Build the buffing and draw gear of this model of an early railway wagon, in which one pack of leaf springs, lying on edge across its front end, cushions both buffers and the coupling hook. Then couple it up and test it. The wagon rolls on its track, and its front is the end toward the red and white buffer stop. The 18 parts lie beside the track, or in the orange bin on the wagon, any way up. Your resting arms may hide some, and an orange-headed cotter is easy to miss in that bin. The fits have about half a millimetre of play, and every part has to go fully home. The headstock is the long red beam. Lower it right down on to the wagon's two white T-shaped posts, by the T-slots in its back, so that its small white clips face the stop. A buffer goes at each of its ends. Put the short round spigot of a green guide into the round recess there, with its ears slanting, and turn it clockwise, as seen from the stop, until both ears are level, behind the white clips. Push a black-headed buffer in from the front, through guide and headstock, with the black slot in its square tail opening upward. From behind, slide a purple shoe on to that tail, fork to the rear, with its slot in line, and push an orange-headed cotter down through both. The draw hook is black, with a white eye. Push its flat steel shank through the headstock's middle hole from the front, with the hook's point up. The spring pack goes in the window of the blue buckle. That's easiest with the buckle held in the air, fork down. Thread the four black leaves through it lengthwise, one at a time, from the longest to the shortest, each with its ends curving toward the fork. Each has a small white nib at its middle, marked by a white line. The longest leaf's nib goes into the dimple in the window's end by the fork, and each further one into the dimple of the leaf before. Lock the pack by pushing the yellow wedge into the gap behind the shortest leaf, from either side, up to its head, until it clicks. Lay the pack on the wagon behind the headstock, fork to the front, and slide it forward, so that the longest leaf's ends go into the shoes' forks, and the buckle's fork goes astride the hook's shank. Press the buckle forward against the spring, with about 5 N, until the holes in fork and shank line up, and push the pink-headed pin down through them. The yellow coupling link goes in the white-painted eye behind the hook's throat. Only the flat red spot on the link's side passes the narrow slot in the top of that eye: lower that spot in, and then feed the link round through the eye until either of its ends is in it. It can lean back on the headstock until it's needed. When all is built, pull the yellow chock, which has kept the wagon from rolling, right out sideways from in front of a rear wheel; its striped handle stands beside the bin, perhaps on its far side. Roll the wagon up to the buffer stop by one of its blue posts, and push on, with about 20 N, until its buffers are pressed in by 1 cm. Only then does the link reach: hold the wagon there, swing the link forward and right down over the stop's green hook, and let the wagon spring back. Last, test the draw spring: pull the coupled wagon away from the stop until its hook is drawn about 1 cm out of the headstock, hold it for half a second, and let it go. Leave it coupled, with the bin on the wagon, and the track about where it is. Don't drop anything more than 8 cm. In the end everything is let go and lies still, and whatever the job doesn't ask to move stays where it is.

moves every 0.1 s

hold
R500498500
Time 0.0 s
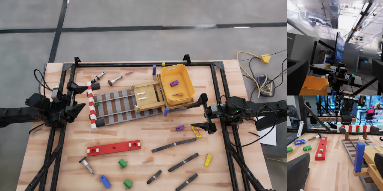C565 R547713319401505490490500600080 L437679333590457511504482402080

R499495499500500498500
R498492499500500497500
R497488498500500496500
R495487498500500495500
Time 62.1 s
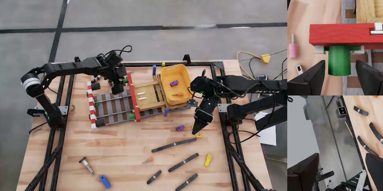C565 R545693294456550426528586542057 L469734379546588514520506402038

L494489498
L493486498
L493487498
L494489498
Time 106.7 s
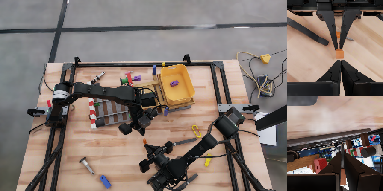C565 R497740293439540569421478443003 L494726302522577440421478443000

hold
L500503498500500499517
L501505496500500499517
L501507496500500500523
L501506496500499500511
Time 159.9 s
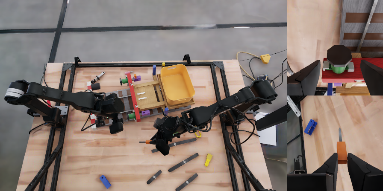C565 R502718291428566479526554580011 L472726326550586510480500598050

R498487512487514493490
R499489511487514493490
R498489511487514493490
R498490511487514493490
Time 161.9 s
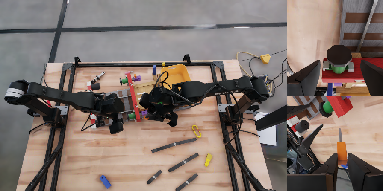C565 R498704315441580487576550459011 L472726326550586510480500598050

R498498511488516495490
R498500511488516495490
R498500511489516495490
R498501511489516495490
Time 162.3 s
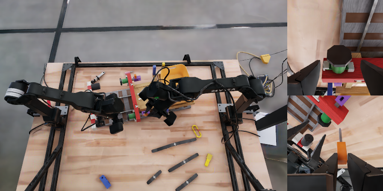C565 R497704320444582488567537436011 L472726326550586510480500598050

R498501511488517495490
R498503511488517495490
R499504511489516495490
R499507511489516495490
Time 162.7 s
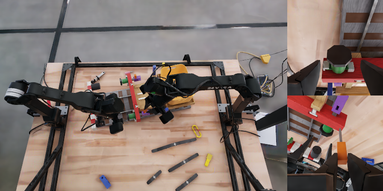C565 R497705324446584488552521417011 L472726326550586510480500598050

R498509510489516495490
R498511510490516495490
R498510509492514496490
R499510507493511497490
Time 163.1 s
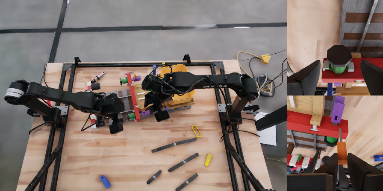C565 R496709328449585489534508406011 L472726326550586510480500598050

R499506503496505498490
R499505503497504499490
R499504503497505499490
R500505503497506499490
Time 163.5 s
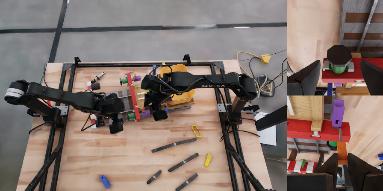C565 R496711330450586488527503404011 L472726326550586510480500598050

R500504503497505499490
R499504503497504499490
R499504503497504499490
R500504502497504498490
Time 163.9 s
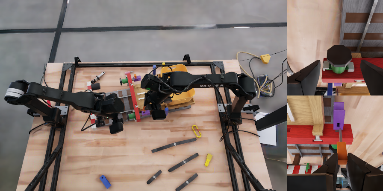C565 R496713331450586488521499402011 L472726326550586510480500598050

R500502501499503499490
hold
hold
hold
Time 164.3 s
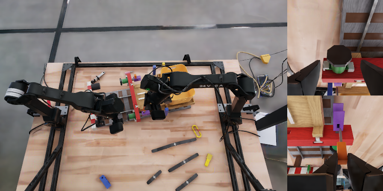C565 R496714331451586488519498402011 L472726326550586510480500598050

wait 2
R499504501
R498508501500500502490
R498509501
R499508500
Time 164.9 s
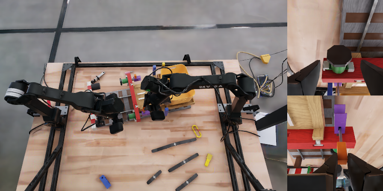C565 R495716331449585489519498402011 L472726326550586510480500598050

R500509500
R500510500
R500512500
R500511500
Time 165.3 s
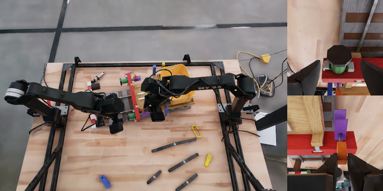C565 R495720331449585489519499402011 L472726326550586510480500598050

R500509500
R500505500
R500505500
R500505500
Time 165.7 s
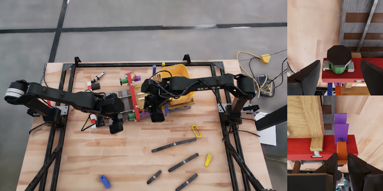C565 R495722331449585489519499402011 L472726326550586510480500598050

R500506500
R500505500
R500505500
R500505500
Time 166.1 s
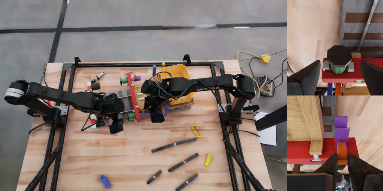C565 R495724331449585489519499402011 L472726326550586510480500598050

R500503500
hold
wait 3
R500501500500500499514
R500501500500500499513
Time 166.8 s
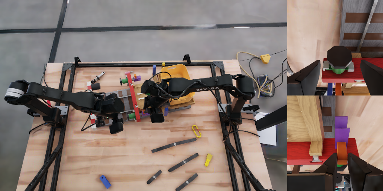C565 R495725331449585489519498402017 L472726326550586510480500598050

R500501500500500500511
hold
hold
hold
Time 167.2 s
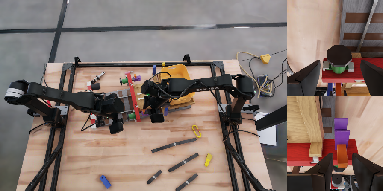C565 R495725331449585489519498402023 L472726326550586510480500598050

hold
R505492501
R509485502
R511482503
R511482502
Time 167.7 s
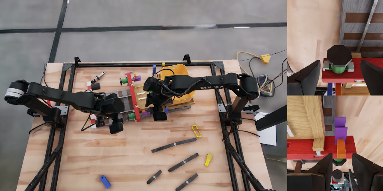C565 R499719332449585489519498402023 L472726326550586510480500598050

R507489501
R502496500
hold
hold
L500498501499498500500
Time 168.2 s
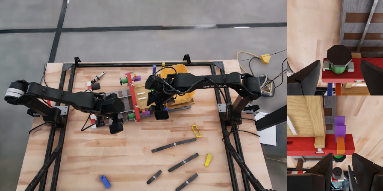C565 R500717332449585489519498402023 L472726326550586510480500598050

L501494507496493500500
L503488514492485500500
L503482520488479500500
L502477525485473500500
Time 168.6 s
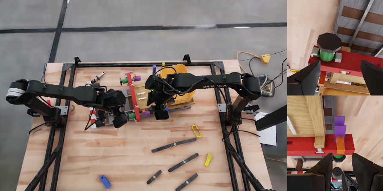C565 R500717332449585489519498402023 L473720332547587511458511590050

L500474529483470500500
L497472531482467500500
L494471530482466499500
L492472529483467499500
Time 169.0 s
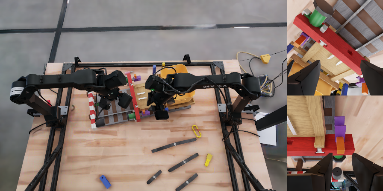C565 R500717332449585489519498402023 L472709344542590511423529557050

L491475526485471499500
L491479521487475500500
L492484516490480500500
L495490510494488500500
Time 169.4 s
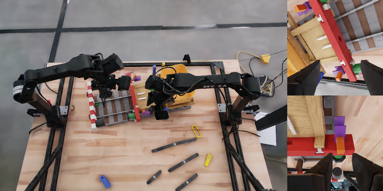C565 R500717332449585489519498402023 L469701352539591510410536524050

L498497504498495500500
hold
hold
hold
